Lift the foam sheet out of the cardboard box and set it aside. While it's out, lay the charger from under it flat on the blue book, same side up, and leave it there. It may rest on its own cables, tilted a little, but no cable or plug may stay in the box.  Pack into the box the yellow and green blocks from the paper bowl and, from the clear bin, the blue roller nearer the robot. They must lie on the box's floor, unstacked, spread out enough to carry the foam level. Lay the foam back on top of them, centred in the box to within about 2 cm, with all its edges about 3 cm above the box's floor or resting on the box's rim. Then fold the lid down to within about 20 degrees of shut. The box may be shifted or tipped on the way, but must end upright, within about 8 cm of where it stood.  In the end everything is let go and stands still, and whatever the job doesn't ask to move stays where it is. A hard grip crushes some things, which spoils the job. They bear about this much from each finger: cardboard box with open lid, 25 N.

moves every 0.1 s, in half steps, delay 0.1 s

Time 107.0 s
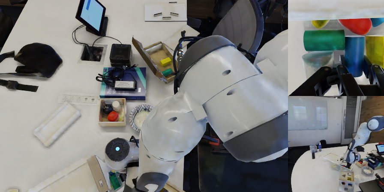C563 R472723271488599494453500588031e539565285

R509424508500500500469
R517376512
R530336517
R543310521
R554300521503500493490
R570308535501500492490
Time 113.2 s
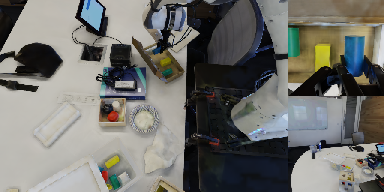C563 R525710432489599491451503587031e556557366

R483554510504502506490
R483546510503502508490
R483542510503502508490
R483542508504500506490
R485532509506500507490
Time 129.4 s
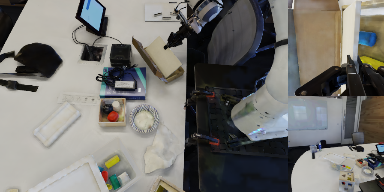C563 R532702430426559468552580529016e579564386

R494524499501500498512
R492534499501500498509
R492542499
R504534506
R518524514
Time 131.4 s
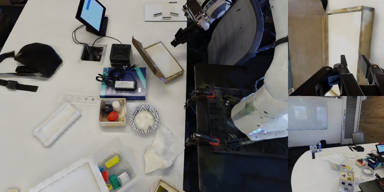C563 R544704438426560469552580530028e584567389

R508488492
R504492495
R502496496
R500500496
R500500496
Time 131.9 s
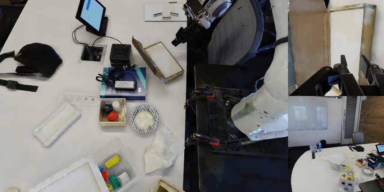C563 R545702438426559467552580529028e585566389

R500502496
hold
hold
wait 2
R492482492516486487493
R488466482531474474493
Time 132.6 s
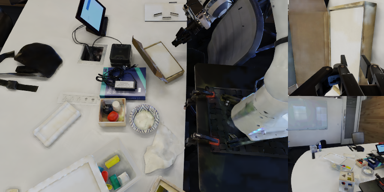C563 R545702437427559467552580529027e584564387

R480442470551456457495
R473420458567444446500
R470404448574436441492
R474398441576434441492
R471400435572428444494
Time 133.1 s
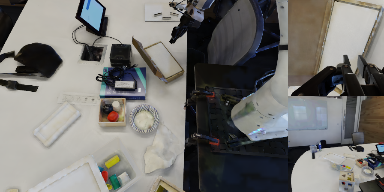C563 R539690432462589476556543571013e571546369

R470406433570428445500
R444420428558422453500
R417432425545418461500
R390448426529416469500
R378460434518418473500
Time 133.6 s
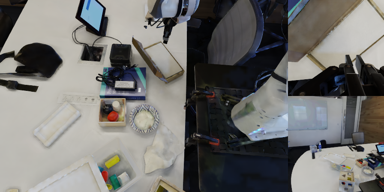C563 R526676416497600498516502599013e563531342

R372468444511420474500
R366472448507420475500
R367494460506426476500
R370520468506430476500
R400566485506444481500
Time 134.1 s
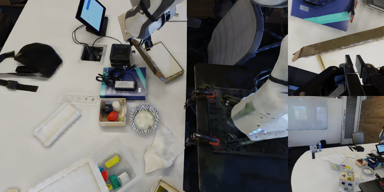C563 R505671401509600504472499596013e558531332

R426604499505458485500
R457630514503474488500
R469642526503484493500
R472630529503490499500
R470616528501492503500
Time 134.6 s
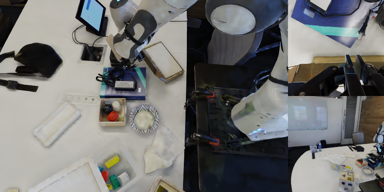C563 R497689397518598508454501589013e547543330

R468578523500492504500
R466548518499494506500
R465526515499494506500
R467516512499494506500
R469514511498494506500
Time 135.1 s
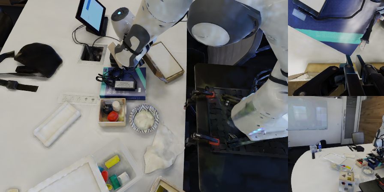C563 R497697399518598509453500589013e542550332

R472514510498494506500
R478516510498496506500
R485514509
R493510506
R497506501
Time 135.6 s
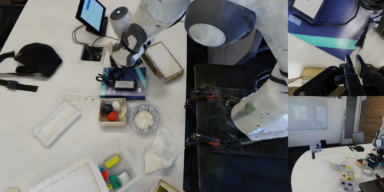C563 R494699400515598508452500587013e541552334

hold
R499496497
R501494498
R503494499
R503496497
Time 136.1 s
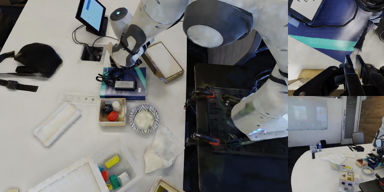C563 R493699400515599508451500587013e541552334

R503496497
R503496497
R503496497
R503496497
R529488513
R556480527
R581474540
R597468547498500504500
R602468547494500508500
R603468545492500514500
R602476540488498517500
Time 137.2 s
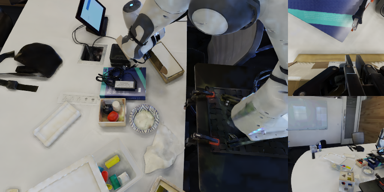C563 R506696409514599508452499588013e545548339

R600482537487498520500
R593498532487498520500
R587508531490498518500
R574526526493498512500
R563538521496498509500
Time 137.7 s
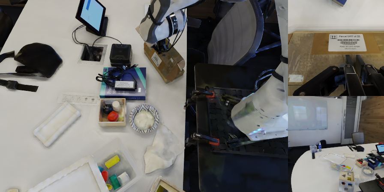C563 R526696420502600501452500588013e556543352

R546550514
R536558511
R528564510
R522566510
R515566511
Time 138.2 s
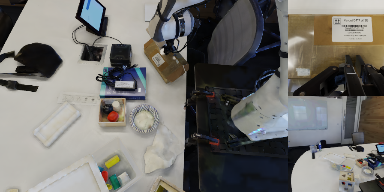C563 R534703422500600500452500588013e559546360

R511566516
R504552515
R499538513
R495524511
R492516509
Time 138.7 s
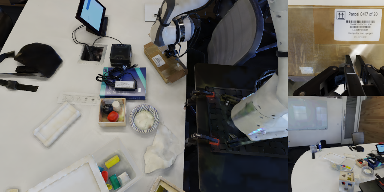C563 R537710423500600500452500588013e559551364

R492512508
R495514507
R498514506
R498512504
R499508502
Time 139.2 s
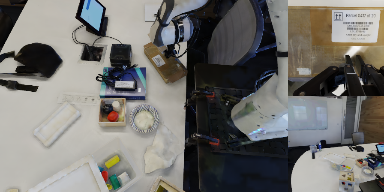C563 R536712423500600500452500588013e558552365

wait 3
R500496500
R501496498
R501496498
R501496498
R501496498
R501496498
R501496498
R504456500
R506416501
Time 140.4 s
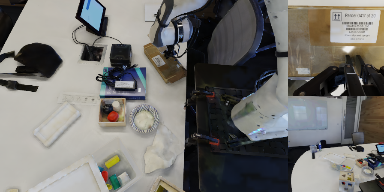C563 R536712424500600500452499587013e559551364

R513374501498500499522
R518346495497500497522
R523342486495500496539
R527350479495500496529
R530364476495502496538
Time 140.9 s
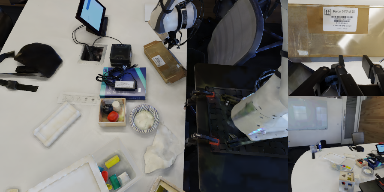C563 R535693428498600502450497587040e563541358

R533374475495504496529
R532388477495504496533
R529398478495504496523
R523430477495504496513
R520460478496506494500
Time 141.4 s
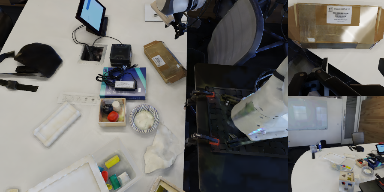C563 R538670429497600502450497586087e572528348

R518484479496506494500
R517496481497504492500
R515498485497504492500
R515496487499504493500
R511496490498504495500
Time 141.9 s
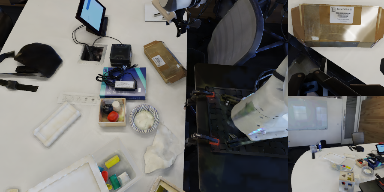C563 R539669427499600501450499587087e575525346

R508494492
R504494495
R501494498
hold
hold
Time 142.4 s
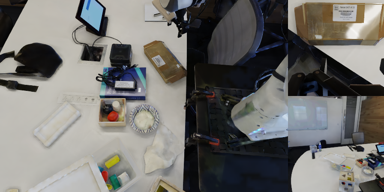C563 R540668426500600500452500587087e575525346

hold
hold
hold
hold
hold
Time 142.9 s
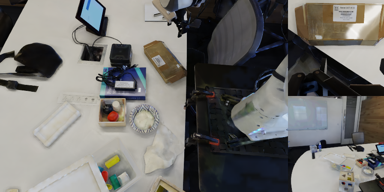C563 R540668426500600500452500587087e575525345

hold
hold
hold
hold
hold
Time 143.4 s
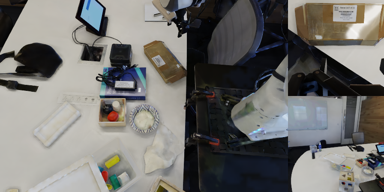C563 R540668426500600500452500587087e575525345

hold
hold
hold
hold
hold
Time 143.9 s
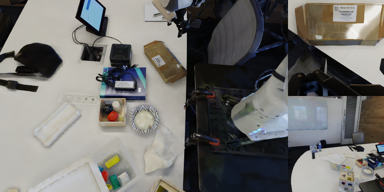C563 R540668426500600500452500587087e575525345

done
